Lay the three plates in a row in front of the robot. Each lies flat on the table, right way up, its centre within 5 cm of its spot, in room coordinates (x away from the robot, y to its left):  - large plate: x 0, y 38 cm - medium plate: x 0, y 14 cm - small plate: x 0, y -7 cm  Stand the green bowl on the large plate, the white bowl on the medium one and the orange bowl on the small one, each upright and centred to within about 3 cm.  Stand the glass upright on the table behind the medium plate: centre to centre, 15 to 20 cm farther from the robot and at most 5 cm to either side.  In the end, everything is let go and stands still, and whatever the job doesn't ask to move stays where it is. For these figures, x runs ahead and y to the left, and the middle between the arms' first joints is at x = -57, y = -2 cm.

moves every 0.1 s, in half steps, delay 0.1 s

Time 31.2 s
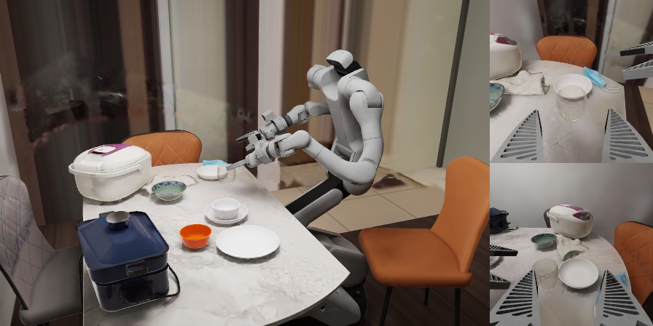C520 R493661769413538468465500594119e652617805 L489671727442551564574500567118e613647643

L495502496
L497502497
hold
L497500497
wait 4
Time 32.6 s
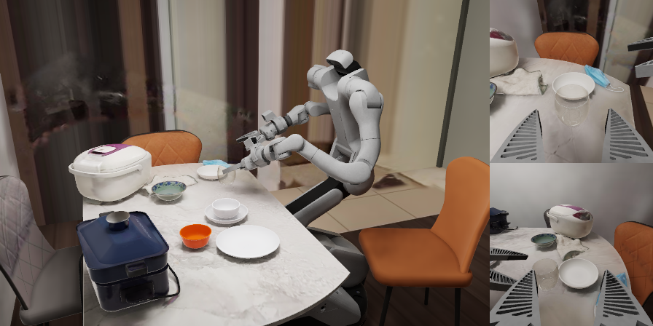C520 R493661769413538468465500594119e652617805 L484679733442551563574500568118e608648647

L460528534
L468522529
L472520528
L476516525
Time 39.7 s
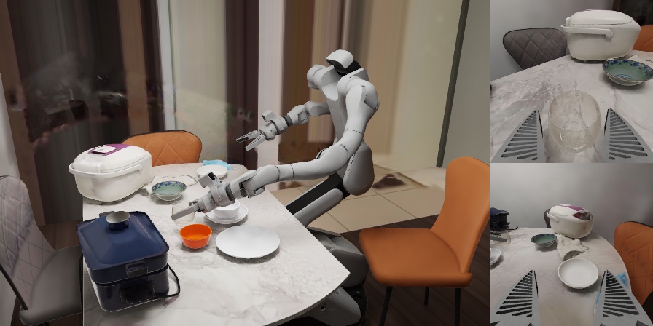C520 R493661769413538468465500594119e652617805 L437685636421550535540501592116e586628632

L535482487
L542474484
L550466480
L558460477
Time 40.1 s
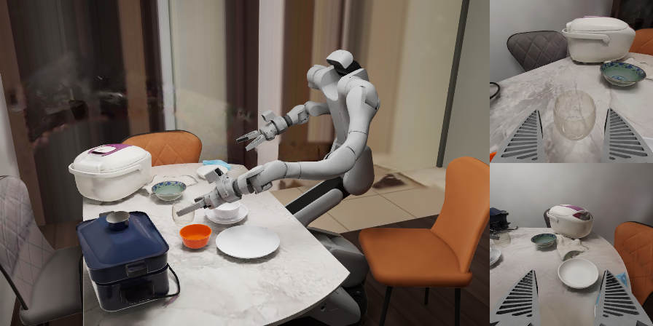C520 R493661769413538468465500594119e652617805 L444679633420550535540501592116e592628630

L564458477
L552470481
L538484489
L520494497
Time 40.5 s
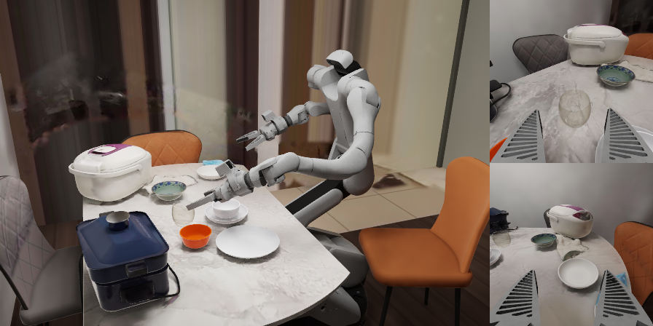C520 R493661769413538468465500594119e652617805 L453671629421550534540501592116e601628627

L509500499
L504502501
hold
hold
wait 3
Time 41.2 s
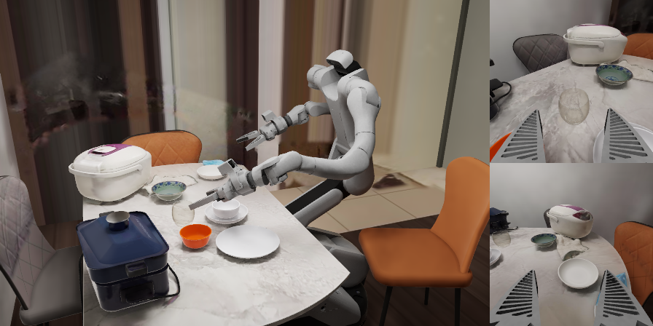C520 R493661769413538468465500594119e652617805 L455671628421550535540500592116e603628626

hold
hold
L497496520493506502460
L494494540486512503460
L487494574476520508460
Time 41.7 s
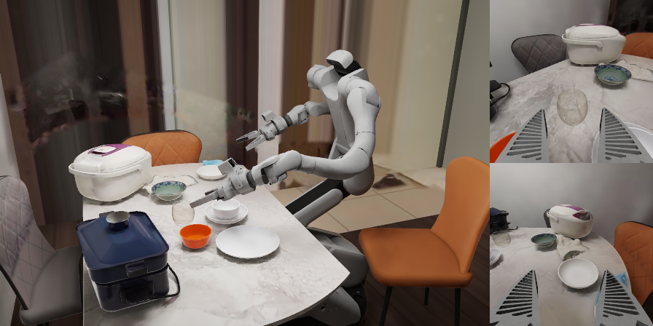C520 R493661769413538468465500594119e652617805 L455670631421551535542503591086e602628626

L482490596469526510463
L478490616462532511471
L474484623456534514492
L472484626456534516500
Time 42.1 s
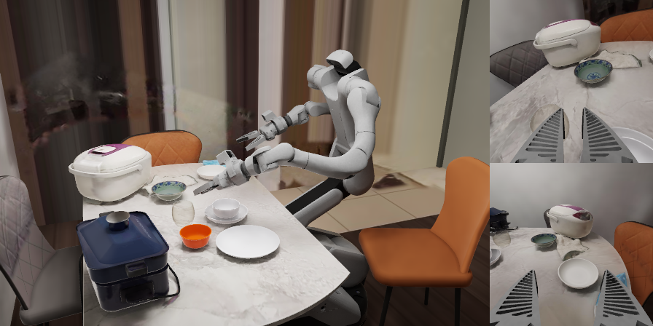C520 R493661769413538468465500594119e652617805 L452671651426555538558525578034e599628627

L470486626458534514500
L470494626458534514500
L468498627458536514500
L470502615463532514500
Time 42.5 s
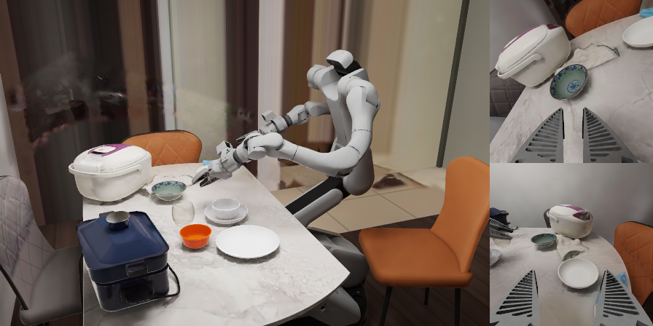C520 R493661769413538468465500594119e652617805 L448672677431561538571549550034e591626629

L472502603467528513500
L478500575477520511500
L483496551485514507500
L489496524492506505500
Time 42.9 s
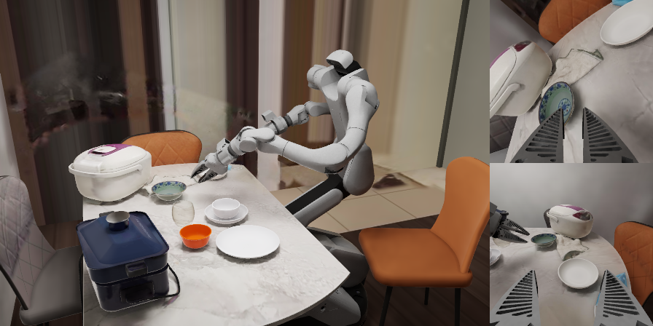C520 R493661769413538468465500594119e652617805 L445675695433564537574562527034e581625633

L494496511
L497498503
hold
hold
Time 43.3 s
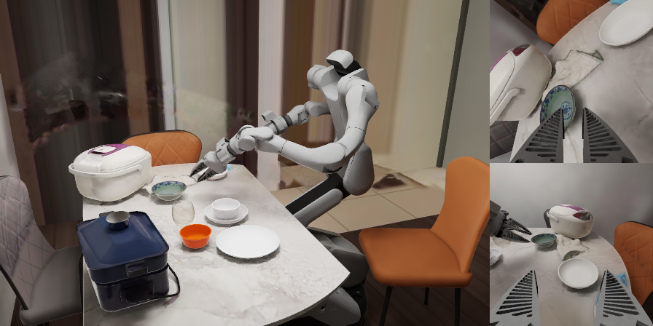C520 R493661769413538468465500594119e652617805 L444674697433564537573563525034e580624633

hold
hold
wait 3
L485514507
L471530515
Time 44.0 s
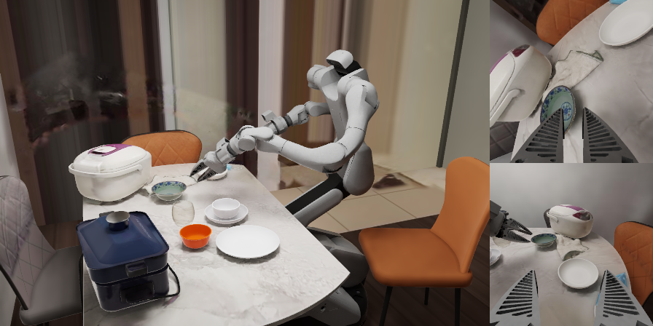C520 R493661769413538468465500594119e652617805 L443675697432564537573564524034e579624634

L459538519
L454540519
L460532515
L467524509
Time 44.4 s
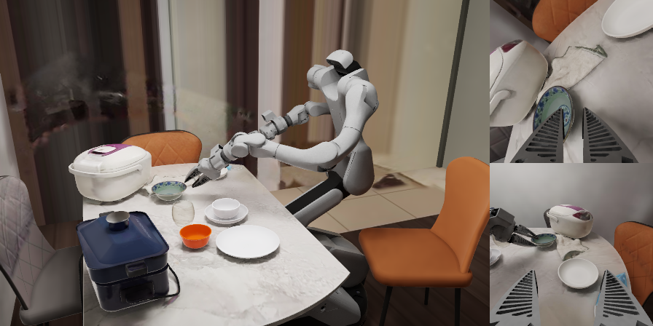C520 R493661769413538468465500594119e652617805 L435684701433564537574563524034e573625639

L471520504
L473522503
L475520504
L477518504
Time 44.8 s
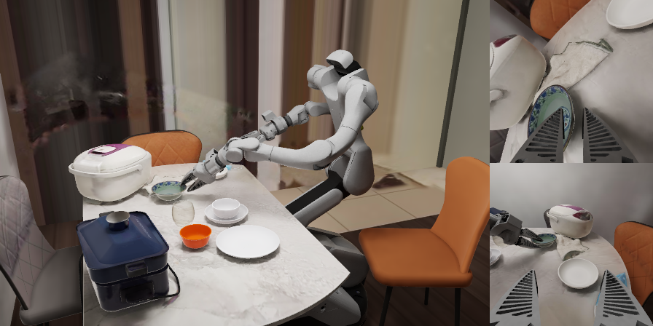C520 R493661769413538468465500594119e652617805 L431689702433564537573563524034e569624643

L487508501
L494498500
L496496499
L496496499
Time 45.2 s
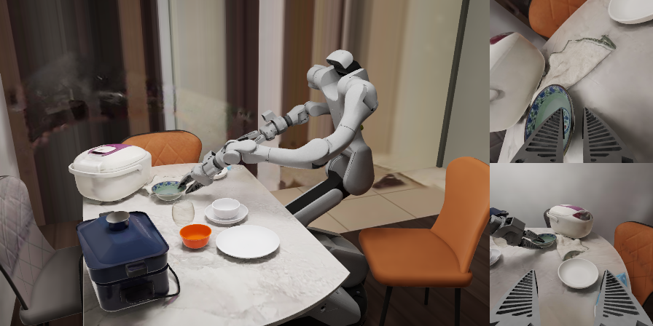C520 R493661769413538468465500594119e652617805 L429691702433564537573564524034e567624645

hold
hold
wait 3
L500500500500500500465
L500500500500500500465
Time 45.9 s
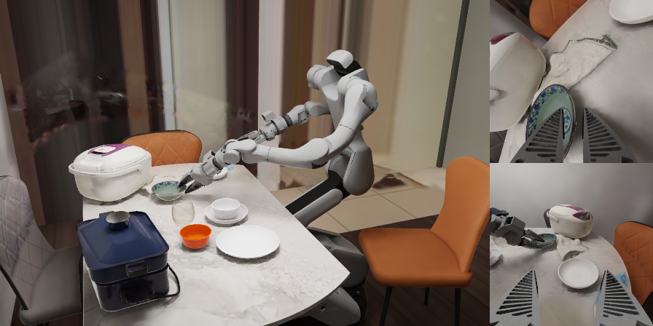C520 R493661769413538468465500594119e652617805 L428691702432564537573564524017e567623645

L500498500500500500483
L500498500500500500494
L504482495500500500494
L507464492500500500494
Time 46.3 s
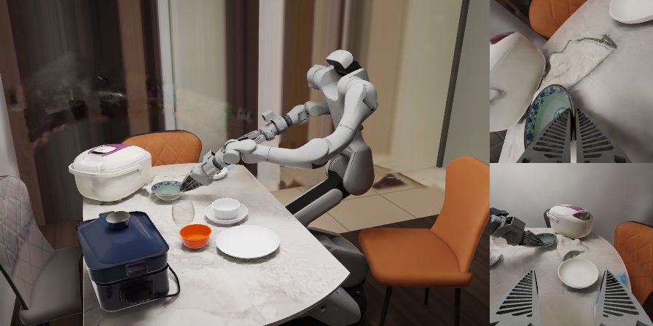C520 R493661769413538468465500594119e652617805 L429690702433564537574564524006e567623644

L507448486
L508442484
L512424479
L516410474
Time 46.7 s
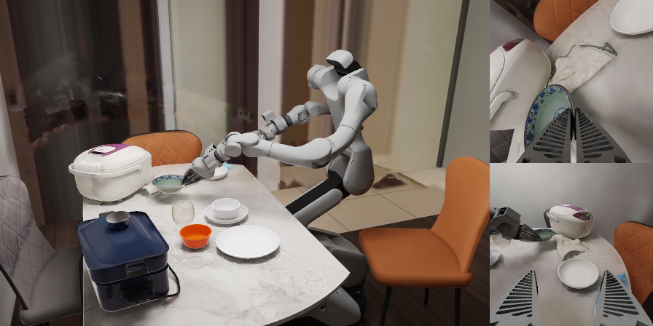C520 R493661769413538468465500594119e652617805 L431681700433564537574563523006e569622641

L516404474
L516408474
L511428481
L506448483
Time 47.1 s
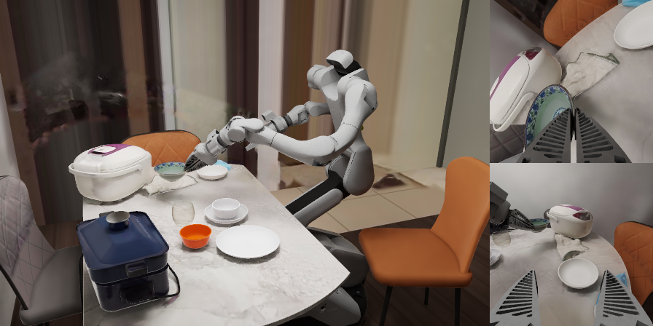C520 R493661769413538468465500594119e652617805 L435662696433564537573564523006e571618635

L503474493
L500488496
L501496498
hold
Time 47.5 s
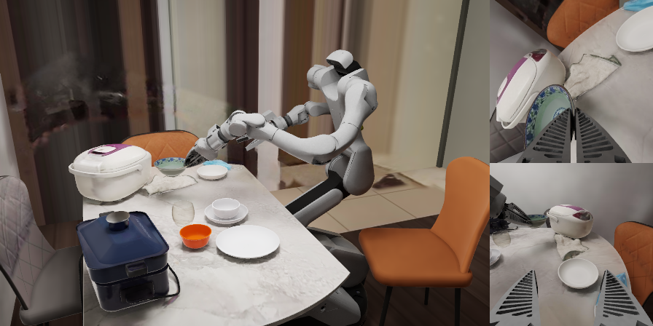C520 R493661769413538468465500594119e652617805 L435659695433564537573564524006e572617634

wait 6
L515500482500494500494
L530502464500488500494
L557510432501478498494
L575512408501472498494
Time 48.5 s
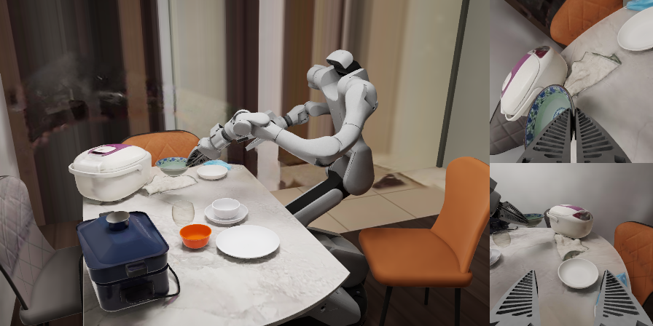C520 R493661769413538468465500594119e652617805 L439658690430564533572564529006e576618631

L589516392499466497494
L597520389499464497494
L599520388499464497494
L599522388499464497494
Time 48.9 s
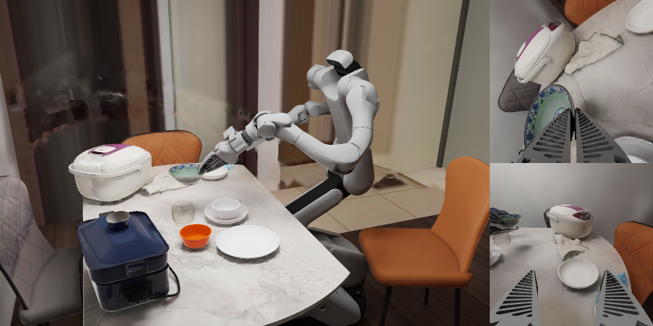C520 R493661769413538468465500594119e652617805 L455658669425564516563563545006e594622625

L599520388501462498494
L601520390501462498494
L602524393500464496494
L600522392500464496494
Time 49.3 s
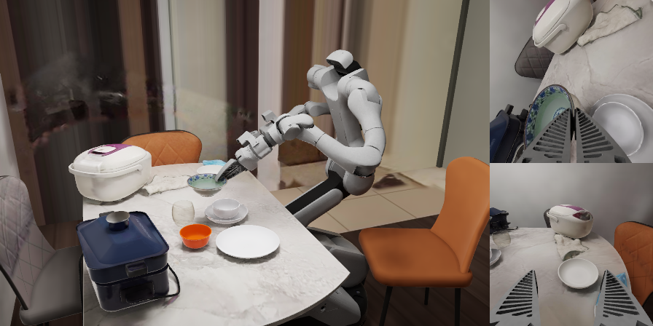C520 R493661769413538468465500594119e652617805 L474659646423564497549563560006e612624622

L597524393499466497494
L595532399501468498494e582522520
L588556411501474496494e584534533
L580576427502478494494
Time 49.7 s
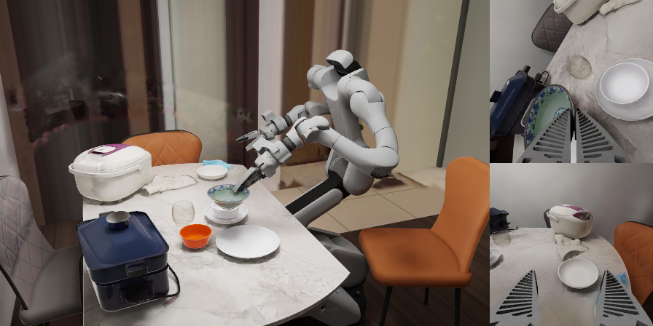C520 R493661769413538468465500594119e652617805 L493662621426563477532563571006e630626625

L563592445501486496494
L550596452501492498494
L540600468
L531598480
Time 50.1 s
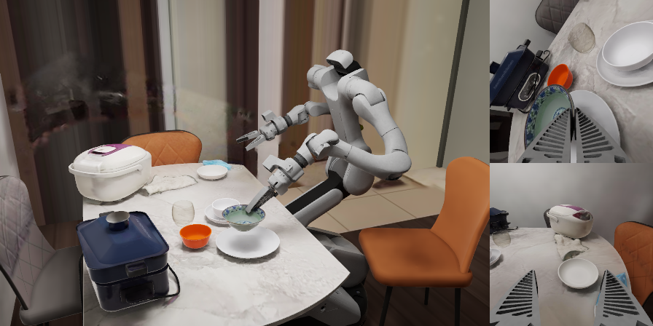C520 R493661769413538468465500594119e652617805 L502676611429564472527563573006e642632633

L518574492
L509552499
L501526503
L500512504
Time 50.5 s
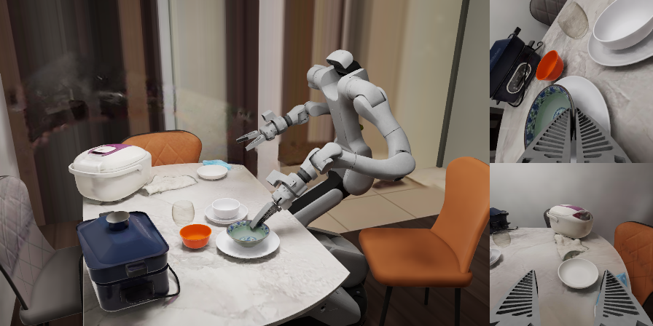C520 R493661769413538468465500594119e652617805 L505688609429565472527562573006e648635638

L499504502
L499504502
L499504502
hold
hold
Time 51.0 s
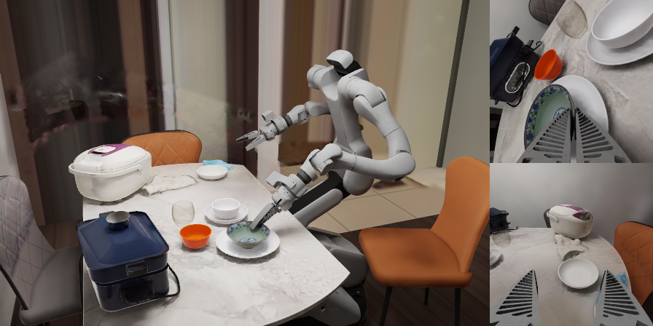C520 R493661769413538468465500594119e652617805 L505689609429565472528562573006e648635638

hold
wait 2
R497504497506494500460 L500500500500500500522
R495508496513490500460 L500498500500500500522
R488516491523480500460 L510486508500500500519
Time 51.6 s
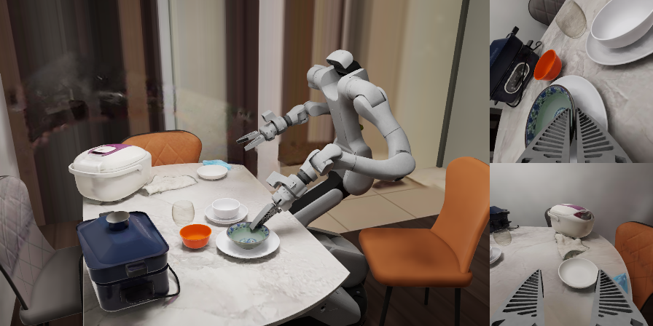C520 R493662768414539467463498593087e650619807 L505689609429565472528562573016e648635638

R486520486532472499460 L518474515
R481522482539468499464 L525468518
R479522482540464500489 L527466519
R477522481542462501500 L544454520
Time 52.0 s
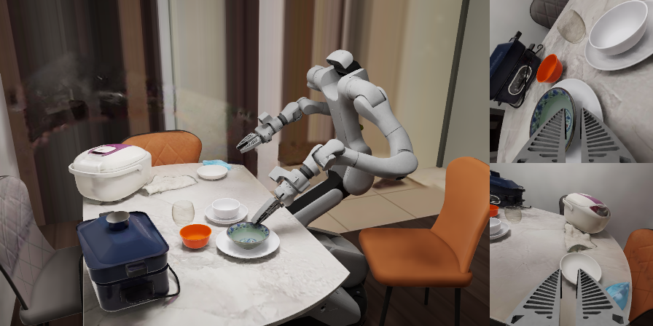C520 R490668766423550460444476579028e636629822 L509683613429564472528562573026e652633639

R477524481542464501500 L559442524
R477524483542464501500 L575444523499508502500
R475524486542464501500 L582450520499516504500
R474520488540468502500 L581472524501520503500
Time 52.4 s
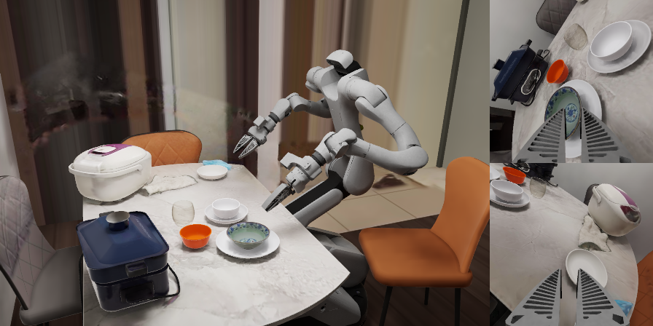C520 R487673762433561458428460556029e616635838 L519670615426562473528564571026e662629642

R476516491535470502500 L575482522503520503500
R484512492525478501500 L571480516502520505500
R487508495518486503500 L570480513500520504500
R494504498510492502500 L571478509500520506500
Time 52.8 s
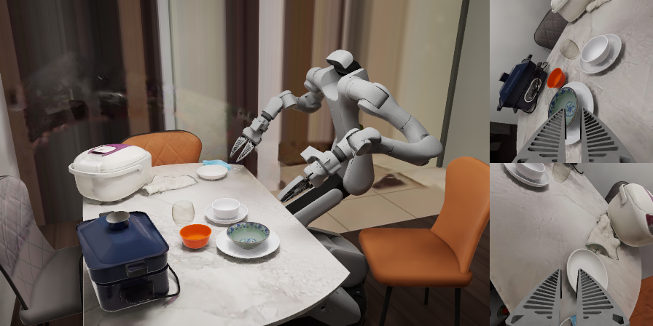C520 R484677760440570461420449532029e594634849 L534662618420558485536566566026e682622658

L572476508500520506500
R497500503 L562482506500516504500
R495498502 L547486505500514504500
R496498500 L527494502499508502500
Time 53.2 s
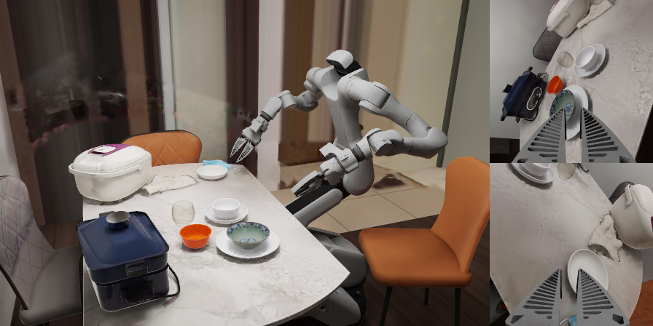C520 R484677760441570461419449530029e591633850 L545657619416554494540568561026e689617667

L511500500
hold
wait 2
R489516494
R480534486
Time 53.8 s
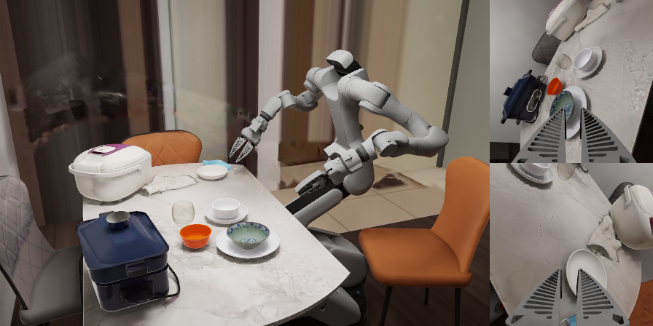C520 R483677760441570461420449530029e590633850 L547657619416554496541569560026e690616669

R467542479
R460544476
R462536482
R468528488
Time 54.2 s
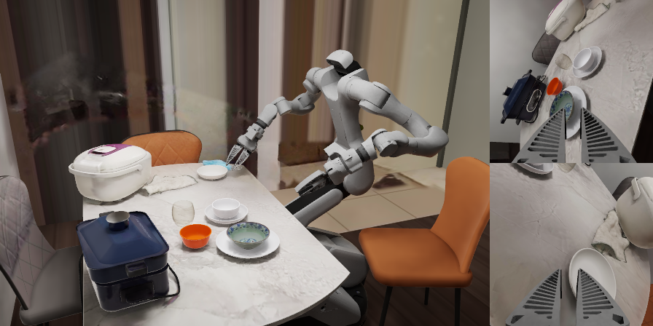C520 R478687757441571462419449530029e585636847 L547657619416554496541569560026e690616669

R476524491
R478524492
R480520490
R480518490
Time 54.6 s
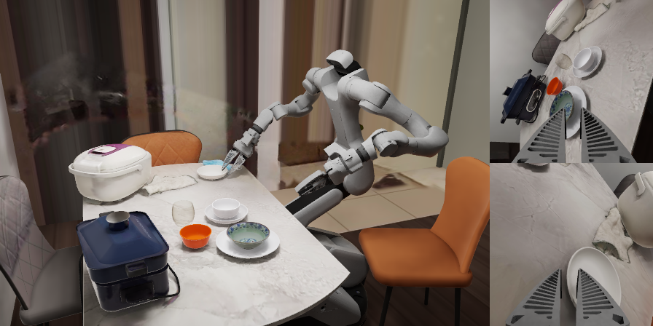C520 R473693756441571462420449530029e583638846 L547657619416554496541569560026e690616669

R488510493
R495502496
R500498496
R500498496
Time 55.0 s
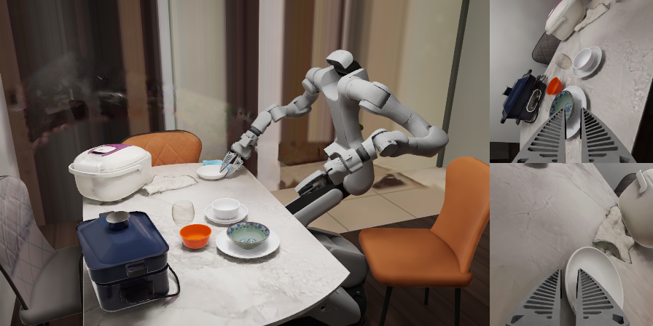C520 R471694755440570461420448530029e582639845 L547657619416554496541569560026e690616669

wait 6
R502500501500500500472
R502500501500500500472
R502500501500500500490
hold
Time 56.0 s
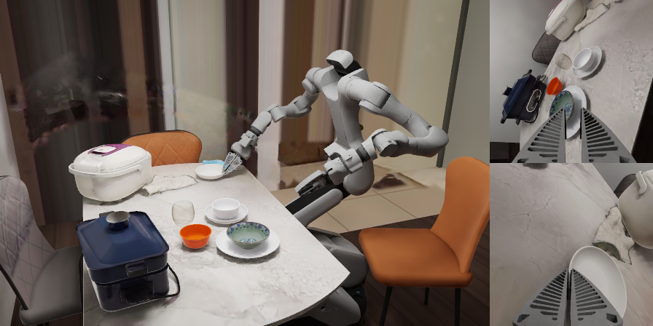C520 R471694755440570461420448530003e581639845 L547657619416554496541569560026e690616669

R502484488
R502468477
R502448465
R502436456
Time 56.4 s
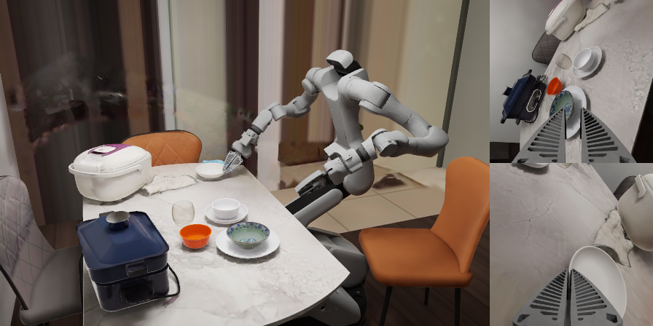C520 R472691752441571461420449530003e578639844 L547657619416554496541569560026e690616669

R498440461
R493448472
R494472487
R495488496
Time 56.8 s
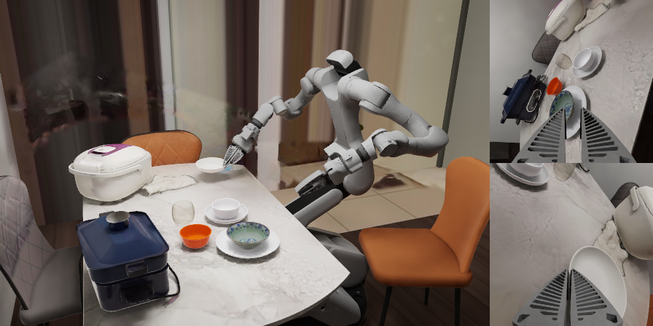C520 R472681745440570461420448530003e568641840 L547657619416554496541569560026e690616669

hold
hold
R502504501
R502504501
R501502503
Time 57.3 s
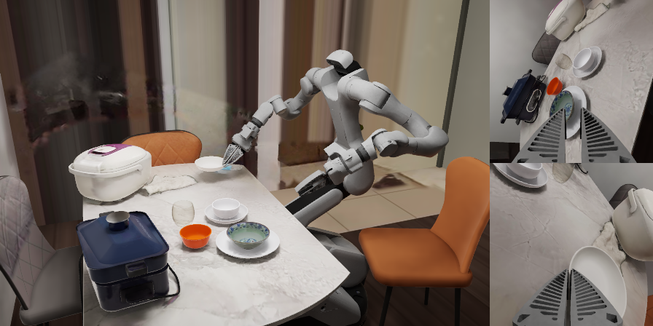C520 R472680745440570461420448530003e567641840 L547657619416554496541569560026e690616669

hold
hold
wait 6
R503500482498490499498
R505500463498480499498
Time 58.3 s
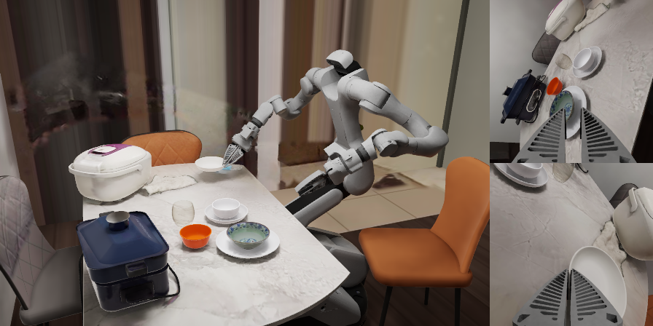C520 R472680745441570460419449529003e567641840 L547657619416554496541569560026e690616669

R509498435498464499498
R510498416497452501498
R507496402497446503498
R509502395497444501498
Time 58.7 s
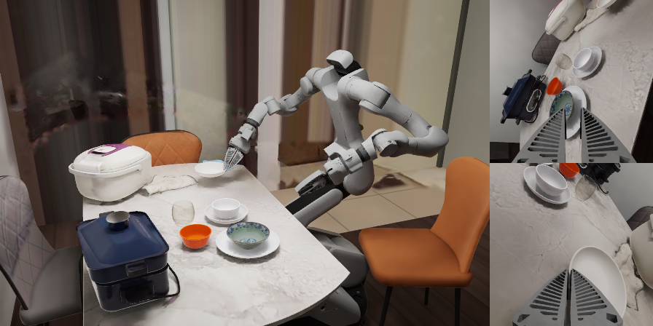C520 R476682729457570443413450504003e560637842 L547657619416554496541569560026e690616669

R507512389497450501498
R496512390496456505498
R489518409495474507498
R489522427495488507498
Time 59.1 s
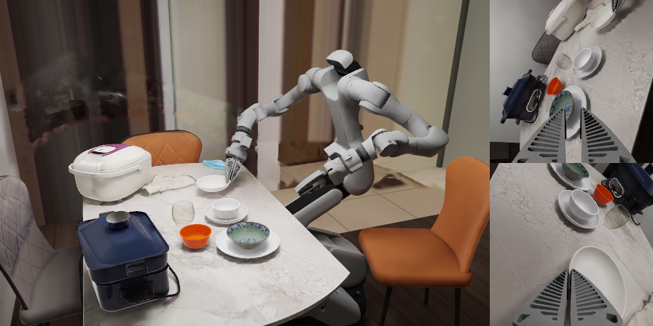C520 R479688711475570433415451480003e551637837 L547657619416554496541569560026e690616669

R497530456
R496526477
R497514490
R503504493
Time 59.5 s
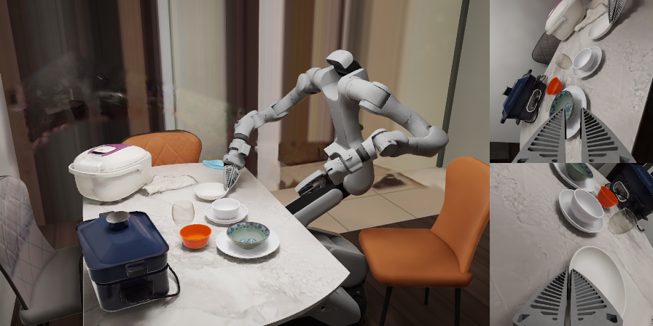C520 R478694704476569432416450478003e549640832 L547657619416554496541569560026e690616669

R503500493
R503500493
R502500494
R501498496
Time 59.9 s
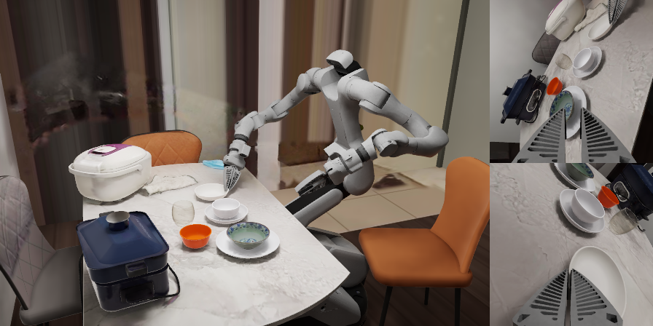C520 R478694704476569432416450478003e549641831 L547657619416554496541569560026e690616669

hold
hold
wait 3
R500500500500500500524 L482504497505498498509
R500498500500500500524 L462510494508498496509
